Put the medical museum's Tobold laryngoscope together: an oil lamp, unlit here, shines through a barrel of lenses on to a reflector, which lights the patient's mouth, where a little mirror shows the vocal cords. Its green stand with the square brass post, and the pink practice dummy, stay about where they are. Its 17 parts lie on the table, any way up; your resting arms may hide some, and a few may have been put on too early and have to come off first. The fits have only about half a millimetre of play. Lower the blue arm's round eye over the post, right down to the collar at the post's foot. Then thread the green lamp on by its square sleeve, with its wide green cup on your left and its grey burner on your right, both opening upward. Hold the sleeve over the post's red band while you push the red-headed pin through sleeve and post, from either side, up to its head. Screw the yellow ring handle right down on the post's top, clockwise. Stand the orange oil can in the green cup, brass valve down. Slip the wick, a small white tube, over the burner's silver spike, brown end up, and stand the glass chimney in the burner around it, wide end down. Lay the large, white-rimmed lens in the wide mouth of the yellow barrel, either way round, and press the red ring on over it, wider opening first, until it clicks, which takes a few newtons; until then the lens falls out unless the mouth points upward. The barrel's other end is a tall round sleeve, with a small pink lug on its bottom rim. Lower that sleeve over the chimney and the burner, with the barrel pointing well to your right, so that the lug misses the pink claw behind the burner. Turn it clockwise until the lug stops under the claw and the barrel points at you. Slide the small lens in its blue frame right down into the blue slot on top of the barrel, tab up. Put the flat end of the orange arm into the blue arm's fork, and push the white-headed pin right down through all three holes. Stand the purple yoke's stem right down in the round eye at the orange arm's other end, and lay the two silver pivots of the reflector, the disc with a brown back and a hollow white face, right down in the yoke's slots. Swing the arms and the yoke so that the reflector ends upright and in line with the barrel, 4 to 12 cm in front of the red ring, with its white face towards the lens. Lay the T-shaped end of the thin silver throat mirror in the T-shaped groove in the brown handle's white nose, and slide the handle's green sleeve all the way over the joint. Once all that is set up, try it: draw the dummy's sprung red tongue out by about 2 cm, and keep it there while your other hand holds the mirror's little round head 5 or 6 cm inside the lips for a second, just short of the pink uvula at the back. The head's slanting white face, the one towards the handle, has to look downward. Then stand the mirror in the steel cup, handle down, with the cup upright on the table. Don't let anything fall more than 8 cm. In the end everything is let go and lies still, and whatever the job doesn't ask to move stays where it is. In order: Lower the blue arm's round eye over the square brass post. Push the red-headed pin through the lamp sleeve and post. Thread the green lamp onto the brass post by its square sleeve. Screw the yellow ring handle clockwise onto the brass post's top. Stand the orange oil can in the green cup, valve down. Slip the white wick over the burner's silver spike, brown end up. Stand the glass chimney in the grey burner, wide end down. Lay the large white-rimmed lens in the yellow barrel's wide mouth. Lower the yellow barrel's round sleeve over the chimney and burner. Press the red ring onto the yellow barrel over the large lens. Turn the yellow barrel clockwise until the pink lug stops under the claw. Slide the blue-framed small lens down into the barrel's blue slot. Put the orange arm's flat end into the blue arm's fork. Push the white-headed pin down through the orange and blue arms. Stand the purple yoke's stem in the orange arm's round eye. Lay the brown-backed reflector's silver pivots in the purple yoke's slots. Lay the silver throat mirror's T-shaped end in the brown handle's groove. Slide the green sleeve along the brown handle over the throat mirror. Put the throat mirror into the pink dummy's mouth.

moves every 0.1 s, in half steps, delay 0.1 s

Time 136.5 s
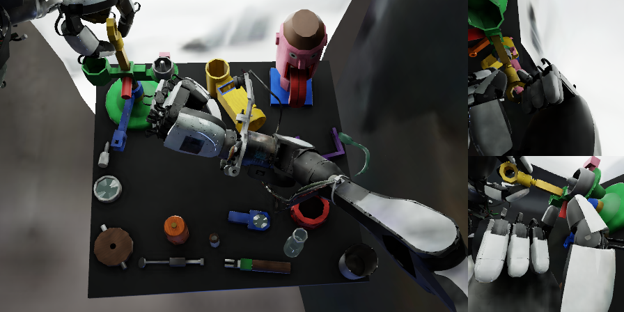C568 R475678353449554567584546527019 L453661365548584474550498587019

L498516496501504512490
L498516496499506514490
L498516496499506514490
L500516496499506512490
L500516496501506512490
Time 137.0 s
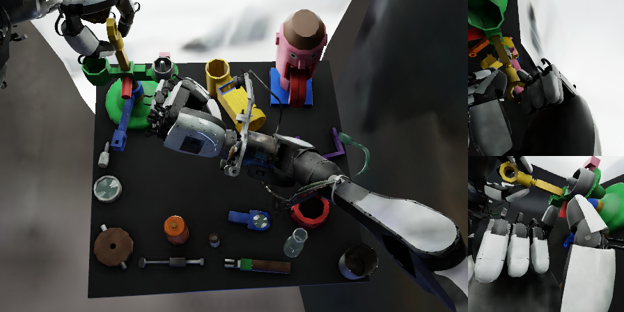C568 R475678353449554567584546527019 L453661365548584474550498587019

L500516496501506514490
L498516496499504514490
L498516496499504512490
L498516496501506512490
L498516496501506514490
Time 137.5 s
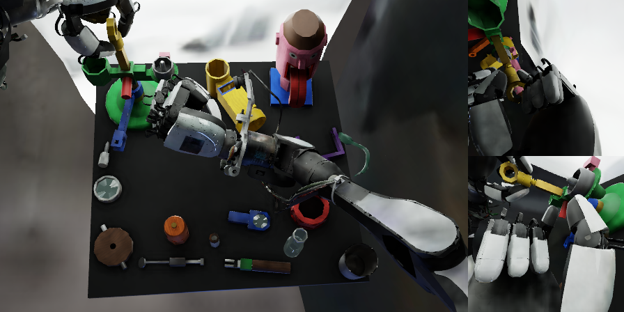C568 R475678353449554567584546527019 L453661365548584474549498587019

L496508500501504512490
L494500502500500508490
L496494504500500508490
L494488506502500506490
L498492504
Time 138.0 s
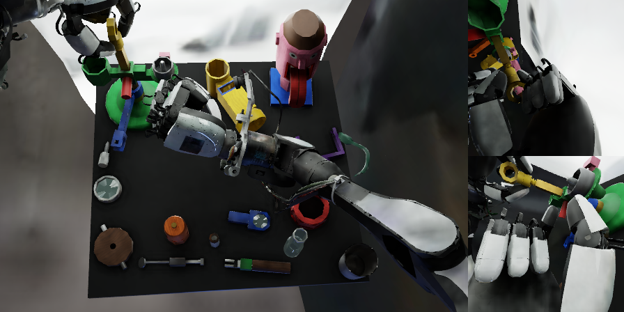C568 R475678353449554567584546527019 L453661365548584474549499587019

L504496502
L504496500
L502494500
L500494500
L500494500
